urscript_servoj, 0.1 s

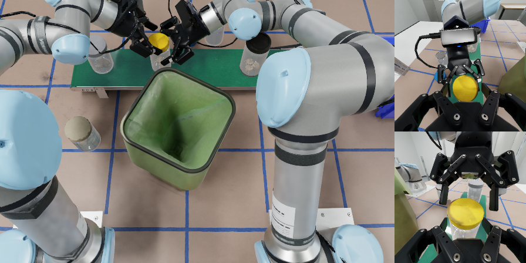R joints 99 -50 83 -100 -29 -115, 586 89 141, -30 84 -46, 94 34 0, 87. L joints -88 -106 -106 -48 48 78, 590 80 194, 12 -67 -74, -98 -17 0, 88. Camera 0 -5 926, 38 -3 -93, -2 -100 3
servoj([1.7312, -0.8795, 1.4407, -1.7470, -0.5091, -2.0059]) # right
rq_move(1) # right
servoj([-1.5329, -1.8521, -1.8449, -0.8453, 0.8318, 1.3620]) # left
rq_move(0) # left

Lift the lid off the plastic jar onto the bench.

servoj([-1.5376, -1.8583, -1.8445, -0.8378, 0.8343, 1.3574]) # left
